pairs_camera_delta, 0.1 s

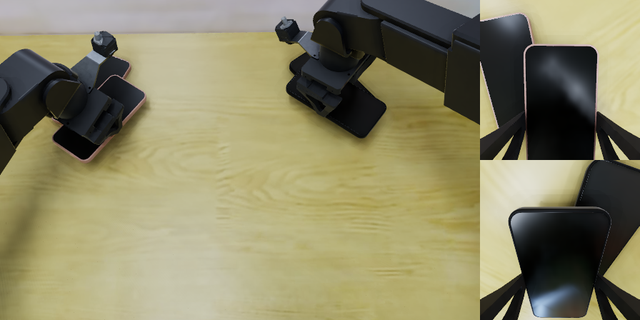R 149 -104 841, 8 50 86, 61 -71 35, 73. L -220 -69 826, 19 17 97, 82 51 -25, 73. Camera 760, 0 -44 -90

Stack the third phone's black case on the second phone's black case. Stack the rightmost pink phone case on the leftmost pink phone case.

R: position x=+0 y=-26 z=+7 rotation rx=+0.9 ry=+2.4 rz=+5.9 grip=-40 | L: position x=-17 y=-35 z=+10 rotation rx=+1.0 ry=-2.3 rz=-5.5 grip=-41
